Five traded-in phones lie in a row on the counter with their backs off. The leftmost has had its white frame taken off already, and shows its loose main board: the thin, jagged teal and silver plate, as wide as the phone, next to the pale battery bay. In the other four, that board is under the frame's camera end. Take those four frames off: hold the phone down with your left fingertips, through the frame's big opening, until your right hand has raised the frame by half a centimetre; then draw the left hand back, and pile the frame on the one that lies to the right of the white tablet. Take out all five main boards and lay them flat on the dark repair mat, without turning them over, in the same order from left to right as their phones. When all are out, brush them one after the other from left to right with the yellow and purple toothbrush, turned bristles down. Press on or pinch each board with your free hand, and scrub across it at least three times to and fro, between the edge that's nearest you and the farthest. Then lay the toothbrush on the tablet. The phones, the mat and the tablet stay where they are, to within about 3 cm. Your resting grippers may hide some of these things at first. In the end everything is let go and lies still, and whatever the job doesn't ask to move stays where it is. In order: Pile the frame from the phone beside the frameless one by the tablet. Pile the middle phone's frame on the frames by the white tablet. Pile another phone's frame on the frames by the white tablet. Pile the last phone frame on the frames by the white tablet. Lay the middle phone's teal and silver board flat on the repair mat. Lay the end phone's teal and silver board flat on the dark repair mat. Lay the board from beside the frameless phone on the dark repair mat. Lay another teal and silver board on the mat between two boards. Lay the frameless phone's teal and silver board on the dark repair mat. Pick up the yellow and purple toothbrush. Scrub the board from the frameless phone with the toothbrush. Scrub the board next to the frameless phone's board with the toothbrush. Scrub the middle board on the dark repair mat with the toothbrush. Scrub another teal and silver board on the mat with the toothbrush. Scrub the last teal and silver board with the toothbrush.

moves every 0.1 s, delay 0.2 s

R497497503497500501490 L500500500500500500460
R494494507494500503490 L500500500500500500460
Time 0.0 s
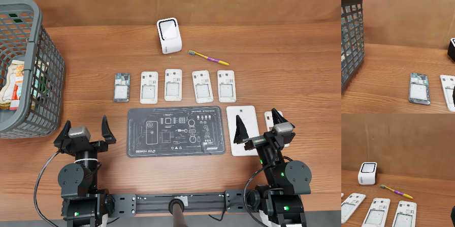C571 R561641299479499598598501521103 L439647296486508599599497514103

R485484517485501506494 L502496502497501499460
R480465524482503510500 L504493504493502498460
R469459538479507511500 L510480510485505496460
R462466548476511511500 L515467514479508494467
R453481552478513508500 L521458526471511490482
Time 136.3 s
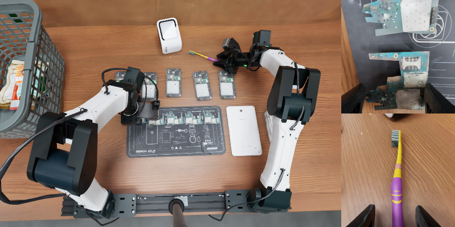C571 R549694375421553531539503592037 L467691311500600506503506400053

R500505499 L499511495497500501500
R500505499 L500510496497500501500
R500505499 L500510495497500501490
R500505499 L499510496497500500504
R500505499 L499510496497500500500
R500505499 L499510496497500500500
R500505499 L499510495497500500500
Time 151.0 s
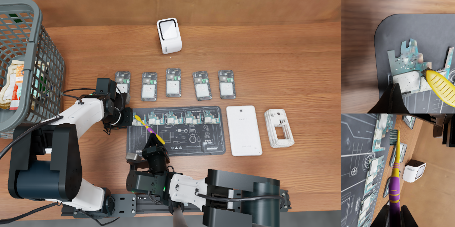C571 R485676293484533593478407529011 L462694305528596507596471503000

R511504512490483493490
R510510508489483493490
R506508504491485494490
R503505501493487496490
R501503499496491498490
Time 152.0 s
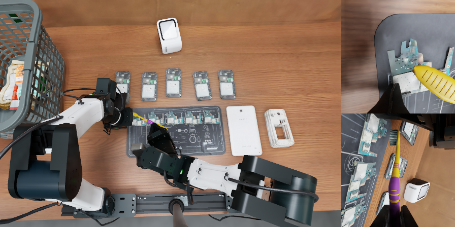C571 R486675299466543584473410535011 L462694305528596507596471503000

R521525480496497491490
R532519461495496489490
R529512462496497491490 L499502499
R520511472496497494490
R507512500497498496490
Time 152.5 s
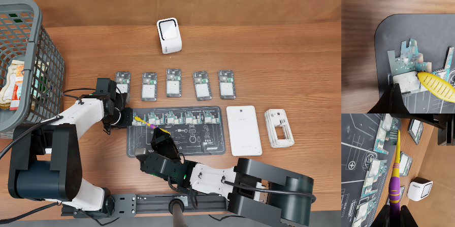C571 R491679292467545583469412535011 L462694305528596507596471503000

R500512520497498496490
R494514534496497495490 L499502499
R489514544496496493490 L499502499
R492515528496494492491
R497516510496493492491 L499502499
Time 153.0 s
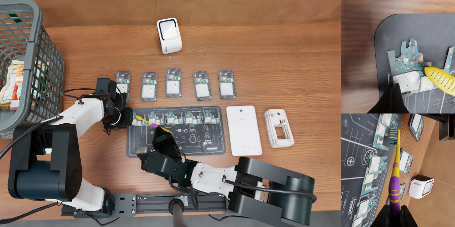C571 R489679301470545584472411537011 L462694305528596507596471503000

R504514481496492493491 L499502499
R510514464496493493491
R517513452496493494491
R520511443495493495490
R513510461494494497490 L500502499
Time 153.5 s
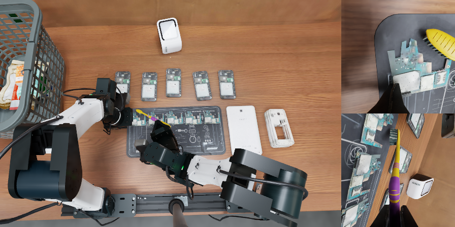C571 R491679299472544585469412535011 L462694305528596507596471503000

R506509481495495499490 L500502499
R495511508494495499490 L499502498
R486512525495495498490 L499502498
R483513535495494498491 L499502498
R485513538495493496490 L499502498
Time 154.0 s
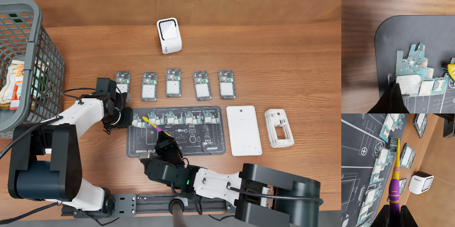C571 R492679296471544585470412536011 L462694306528596507596471503000

R492514516495492494490 L499502498
R496515496494492493490 L500502498
R506514470495492493490 L500502498
R514512454495493494490 L500502498
R517511447495493495490 L500502498
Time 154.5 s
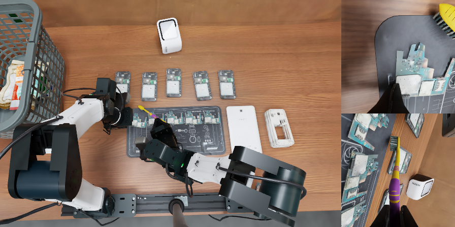C571 R489680304471544585470412536011 L462694306528596507596471503000

R518511451495494496490 L500502498
R511510477496496498490 L500502498
R505509498496497499490 L500502498
R494511520495497498490 L500502498
R484512536495496498490 L500502498
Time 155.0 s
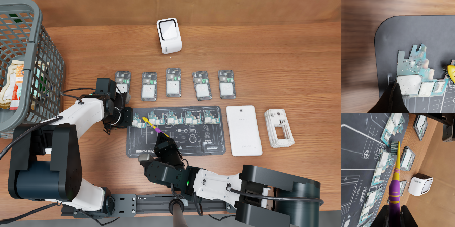C571 R493679292470545584467412535011 L462694306528596507596471503000

R484512538495495496490 L500502498
R490513531495493495490 L500502498
R497514503495492494490 L500502498
R501516482495492493490 L500502498
R510513461496493494490 L500502498
